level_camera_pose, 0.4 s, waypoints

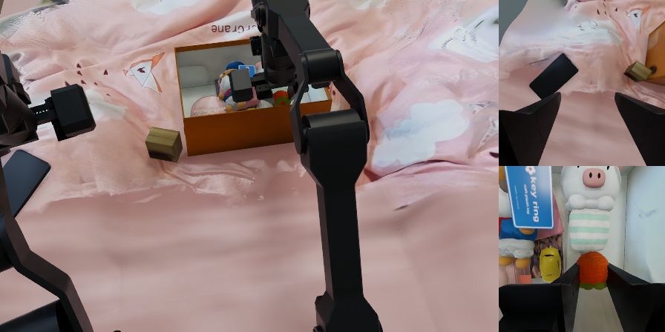R 62 640 632, 8 98 20, 99 -10 14, 23. L -310 485 398, -19 88 43, 92 0 40, 67. Camera 775, 0 81 59, 100 0 0
R516660408508598520599490514023 L423621349481588543592500540067

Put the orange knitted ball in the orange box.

R515663408507598520598490515054 L422621349481588543592500540067
